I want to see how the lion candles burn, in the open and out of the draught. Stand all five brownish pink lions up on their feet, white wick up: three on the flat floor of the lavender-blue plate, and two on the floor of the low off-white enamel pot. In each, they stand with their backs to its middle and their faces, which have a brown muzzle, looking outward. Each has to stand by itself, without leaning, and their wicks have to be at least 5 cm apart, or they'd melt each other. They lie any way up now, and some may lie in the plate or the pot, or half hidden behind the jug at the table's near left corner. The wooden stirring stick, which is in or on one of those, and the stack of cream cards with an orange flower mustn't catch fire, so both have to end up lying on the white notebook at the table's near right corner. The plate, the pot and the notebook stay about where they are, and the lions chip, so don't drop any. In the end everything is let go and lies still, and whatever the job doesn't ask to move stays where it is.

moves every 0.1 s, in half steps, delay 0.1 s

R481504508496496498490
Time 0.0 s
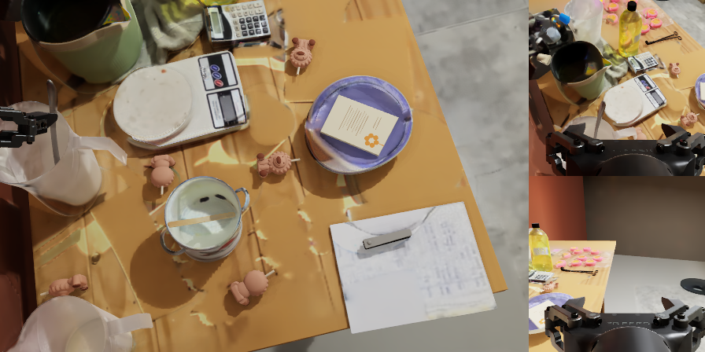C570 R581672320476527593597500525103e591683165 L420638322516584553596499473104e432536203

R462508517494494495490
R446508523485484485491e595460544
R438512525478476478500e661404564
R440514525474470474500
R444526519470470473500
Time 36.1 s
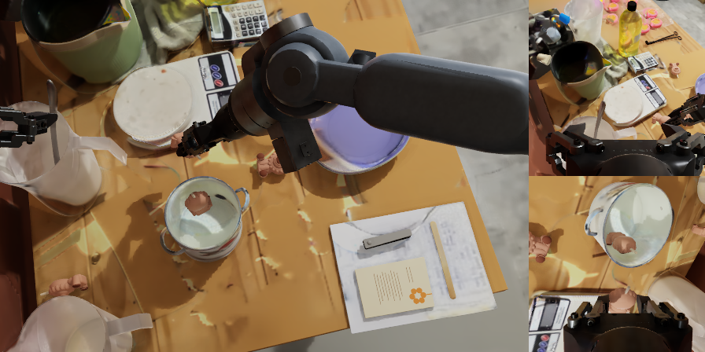C570 R456691331437578505431447450037e586617294 L420638322516584553596499473104e432536203

R542496522454526522490e538508483
R538494523458528522490e538504481
R544500524460532521490
R540500520460532523490
R541504518460534523490
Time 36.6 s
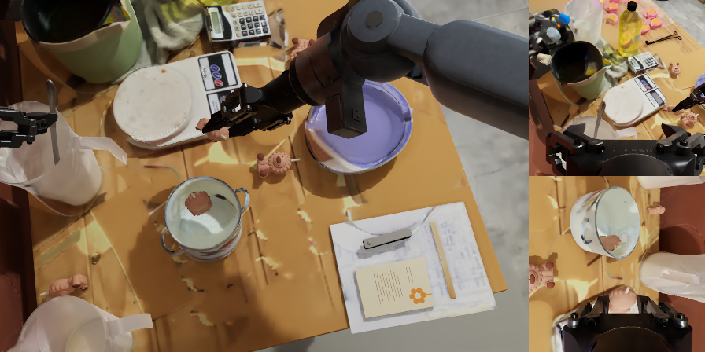C570 R466689335422562493439421493037e596620289 L420638322516584553596499473104e432536203

R539504517460536521490
R537504515462538521490e543510470
R535506511464538519490e543506468
R537506509466538517490
R535502509468540519490
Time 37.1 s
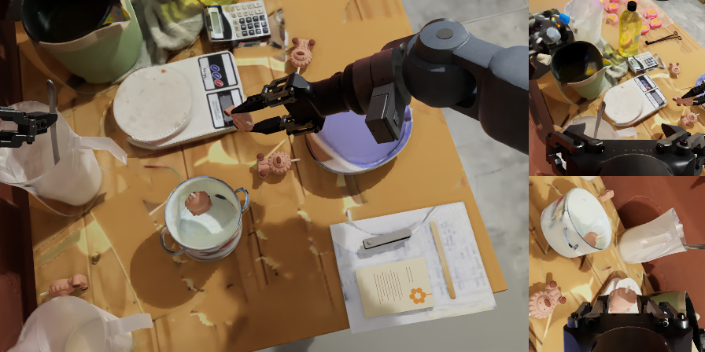C570 R475689340410544504461417539037e607624281 L420638322516584553596499473104e432536203

R536506507468542517490
R534506505467542515490e537496463
R532502505469544515490e533486467
R534502505471544512490
R534502503471544510490
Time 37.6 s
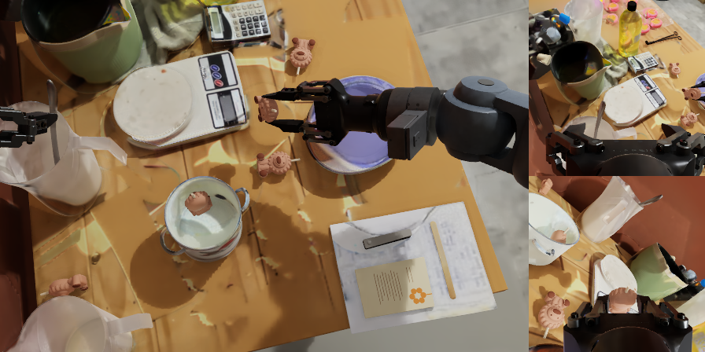C570 R485689344411535530496429571037e618625271 L420638322516584553596499473104e432536203

R532504505471544510490
R532504503471546508490e516488479
R532504505471546506490e511482487
R532502503474544504490
R536504507474546502490
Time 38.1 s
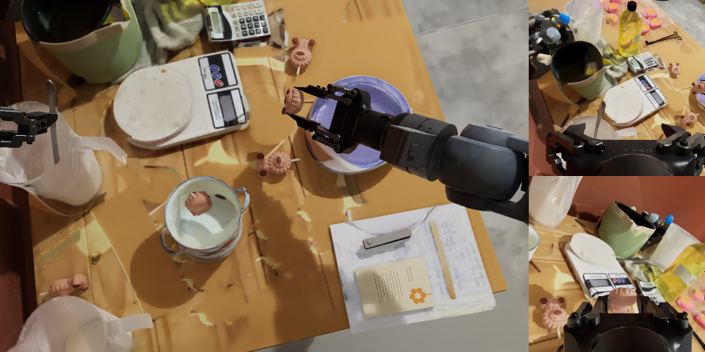C570 R495690347428541556535451580037e623624265 L420638322516584553596499473104e432536203

R536506507472546500490
R534508505470544497490e486486519
R534510507470544495490e477478528
R537508513472542494490
R541512516472542494490
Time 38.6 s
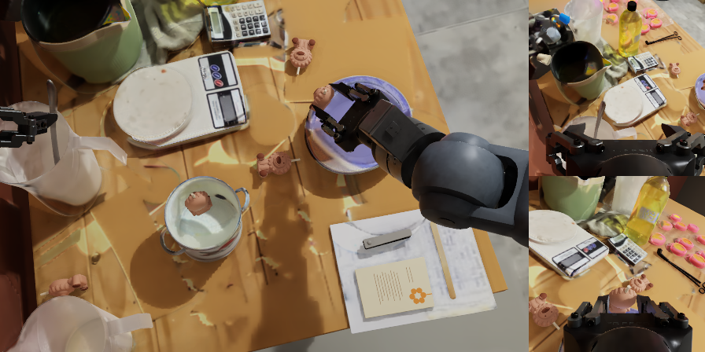C570 R506694350458560568568471568037e620622268 L420638322516584553596499473104e432536203

R544516520471542491490
R539530517475534492490e462462541
R534540519481526492490e463456537
R527544514489516493490
R511542511494508497490
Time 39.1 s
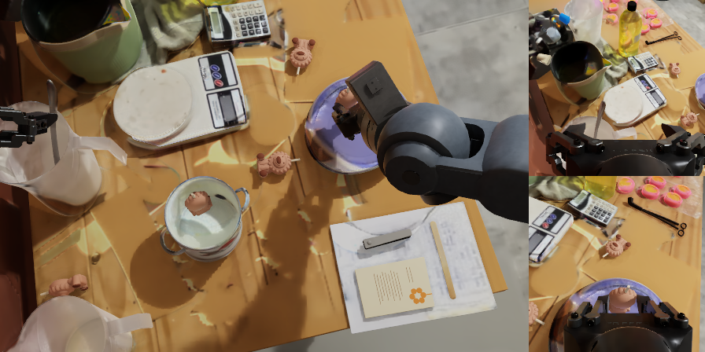C570 R516701353482577561584480550037e612617277 L420638322516584553596499473104e432536203

R502528500
R502514498e494488505
Re496486504
hold
hold
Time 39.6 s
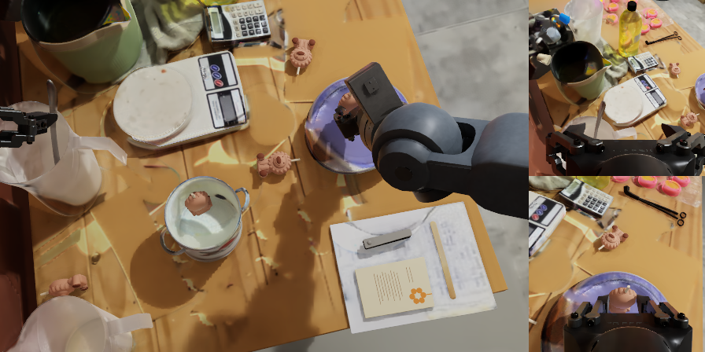C570 R517706354484578560585481548037e610617279 L420638322516584553596499473104e432536203

hold
R498502498506500501490
R497504494514498501490
R497512488508498501490
R501514488e496490504
R500506498e494484505
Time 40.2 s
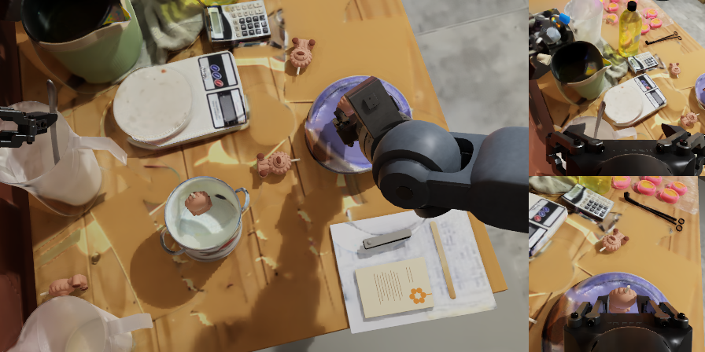C570 R516707353483574565585478548037e611618278 L420638322516584553596499473104e432536203

R498504500
R498506500
R500506500
R500508498
R500508498
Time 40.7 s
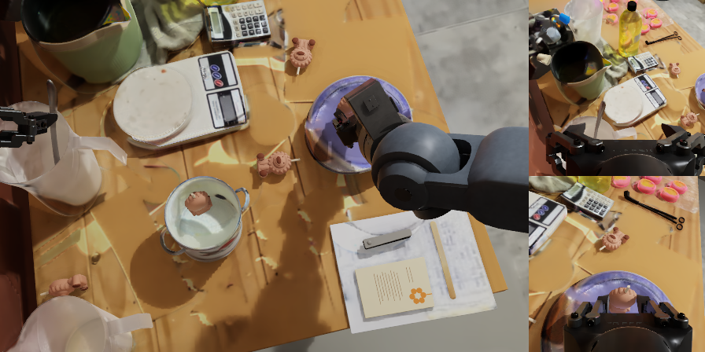C570 R516708353483574565585478547037e610616279 L420638322516584553596499473104e432536203

R500508498e494490503
R500510498e494490505
R500500500
hold
hold
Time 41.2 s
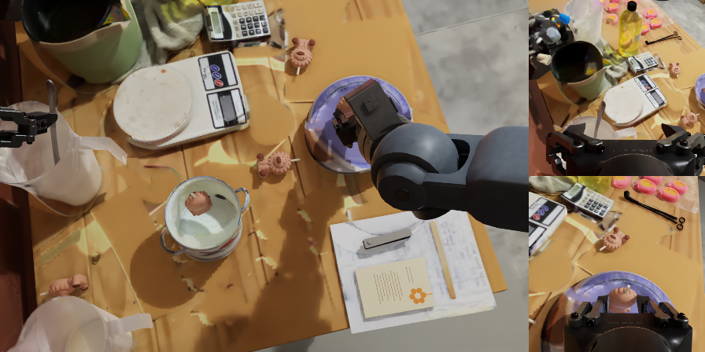C570 R516708354483574565585478547037e609615279 L420638322516584553596499473104e432536203

hold
hold
R500500500502500500514
R500500500502500500514
R500502500500500500512
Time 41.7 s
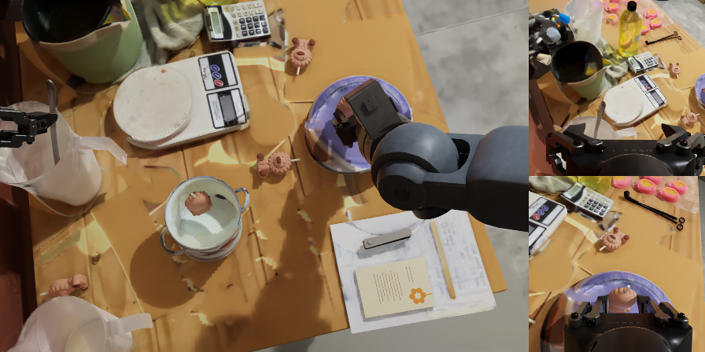C570 R516708354483574565585478547042e609615279 L420638322516584553596499473104e432536203

hold
hold
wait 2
R503486488
R506470476
R501444470500488502506
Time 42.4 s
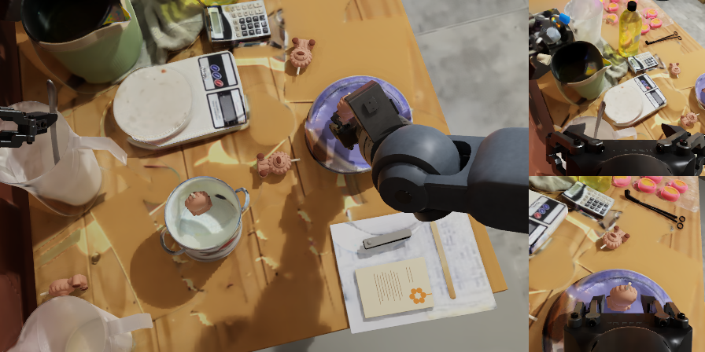C570 R516707352483574565585478547050e610614278 L420638322516584553596499473104e432536203

R493428465498476504506
R484434473496464504506
R474448478494454503500e524440460
R475466482494452503500e508438473
R479474486496452502500
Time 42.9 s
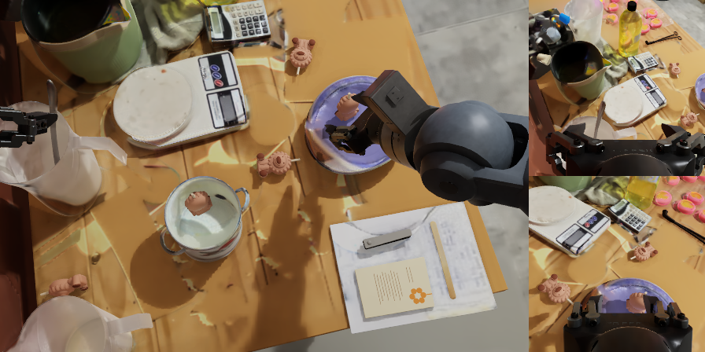C570 R511694343462577552566484573057e617604270 L420638322516584553596499473104e432536203

R475488482494452501500
R471494481492452503500
R469504483492452503500e468468523
R471512485494450503500e459474535
R477522490494450501500
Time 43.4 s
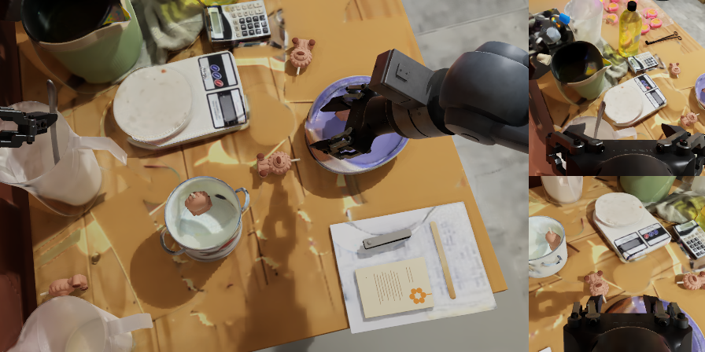C570 R502693334441578522525492596057e614597271 L420638322516584553596499473104e432536203

R481532492492452503500
R482542496494458503500
R486546501496464502500
R482544502496478500500
R480542504498490500500
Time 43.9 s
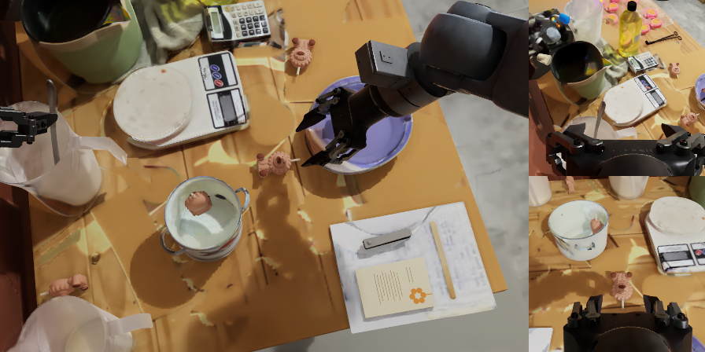C570 R496702330436577492486498599057e602600282 L420638322516584553596499473104e432536203

R488524501
R498508502
R500500504
R500500502
hold
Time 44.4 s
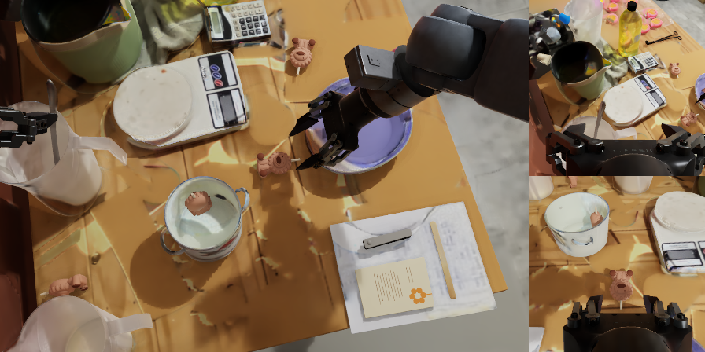C570 R494706331437577490483499599057e598603286 L420638322516584553596499473104e432536203

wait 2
R488514497
R479530492500502500500
R473534490
R475532490
R478524494
R484518499
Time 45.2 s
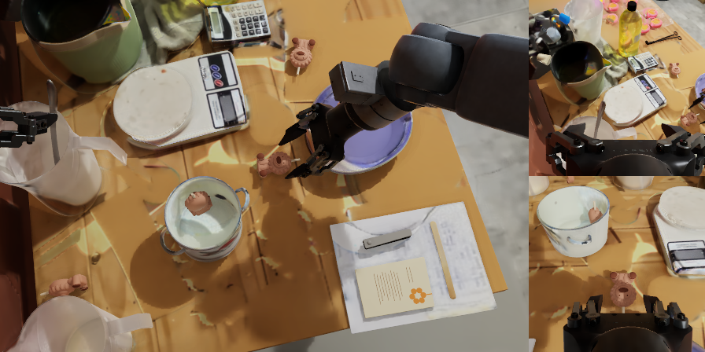C570 R489713329437577490483499599057e595606288 L420638322516584553596499473104e432536203

R492508501500500500472
R496504502500500500472
R498500502500502500480
R498500500500500500494
R500500498500500500494
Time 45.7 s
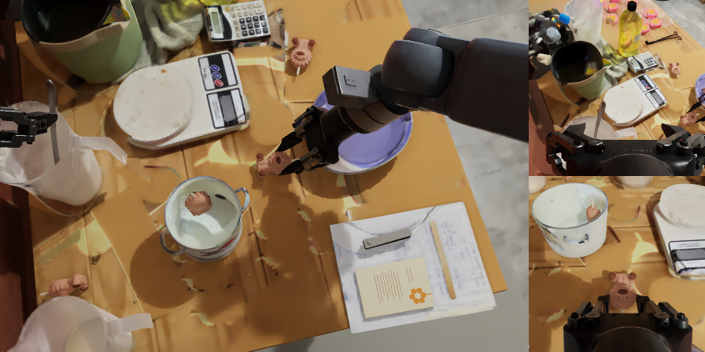C570 R488715329437577491484499599036e594607289 L420638322516584553596499473104e432536203

R500500498500500500494
R500488498500500500504
R500476500
R500460502
R500452502
R500468502
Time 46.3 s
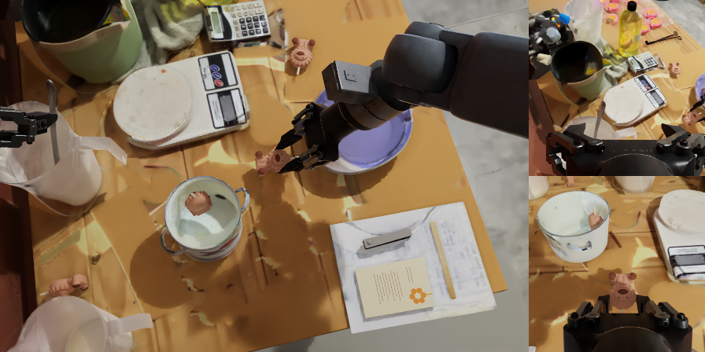C570 R488710329437577490484499599036e594605288 L420638322516584553596499473104e432536203

R500488502
hold
hold
R502488498510492499490
R502478496518482496490
R501476492531470495490
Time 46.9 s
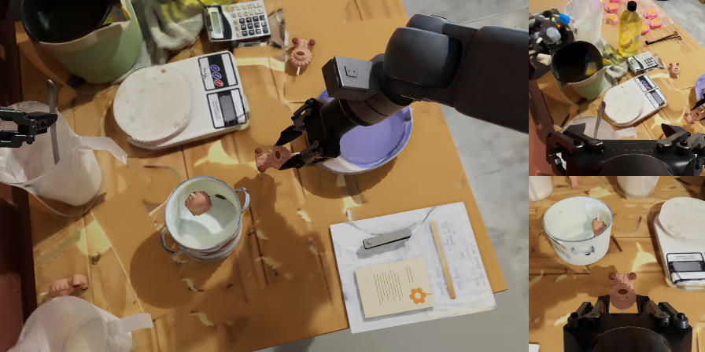C570 R488706329438578491480494598036e595602287 L420638322516584553596499473104e432536203

R501484486537464493490
R502490480539462493490
R502490480541460491490
R502490480541460491490
R500490480541458493490
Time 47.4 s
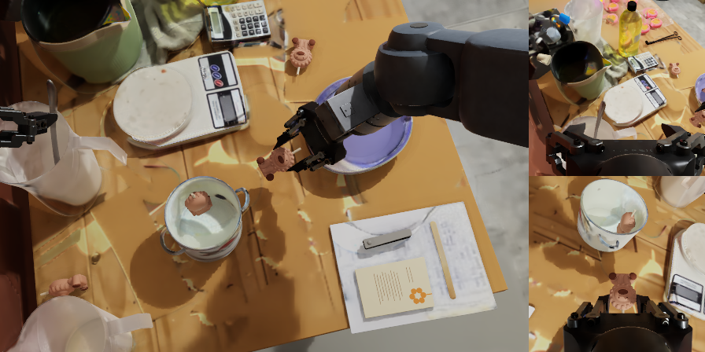C570 R490704327445584501448465578036e595593284 L420638322516584553596499473104e432536203

R500494478539458493490
R502494478539460491490
R502494480541460491490
R500494478541460491490
R500496476539460491490
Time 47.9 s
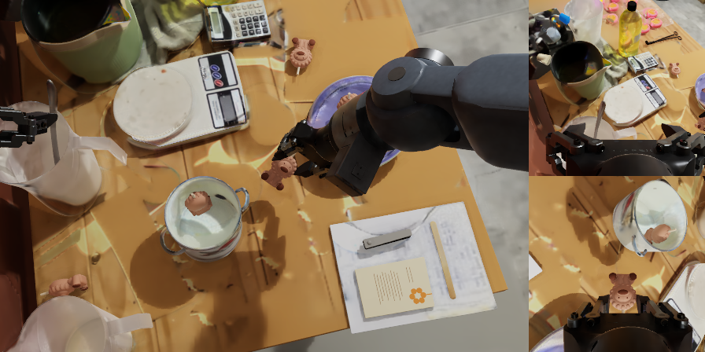C570 R491702325449585514423448537036e595585281 L420638322516584553596499473104e432536203

R502494478539460491490
R502496480539460491490e507486487
R502496480539460493490e509490489
R502496480539460493490
R504496480539462491490
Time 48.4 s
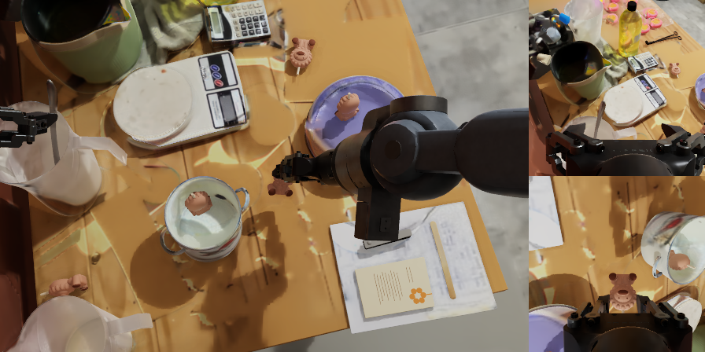C570 R491700322448581527414450486036e595581278 L420638322516584553596499473104e432536203

R504498478541462491490
R504500476541460491490
R504500474537460491490
R504500476539460491490
R504504478539460491490
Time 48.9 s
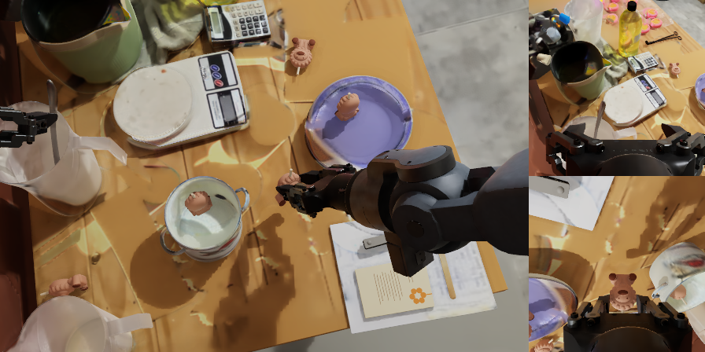C570 R492699319443573537425471441036e594577276 L420638322516584553596499473104e432536203

R504510476537462491490
R503514484533468493490
R505520490529472492490
R503530494516482495490
R502536496508490497490e492528523
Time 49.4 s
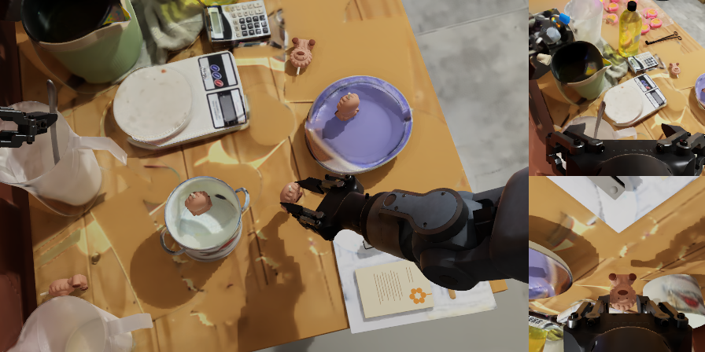C570 R492701315435565540446498416036e590575278 L420638322516584553596499473104e432536203

R502524502504496498490
R502508502
hold
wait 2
R502502502500500500504
R504504500
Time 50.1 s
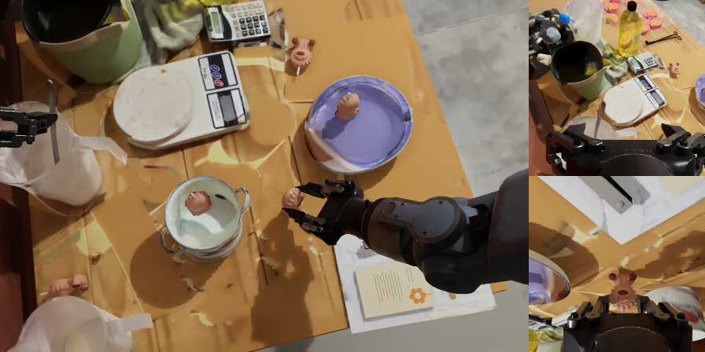C570 R492705315435565540449501414036e589579281 L420638322516584553596499473104e432536203

R502506500
R500508498
R500508500
R500508500
R500508500
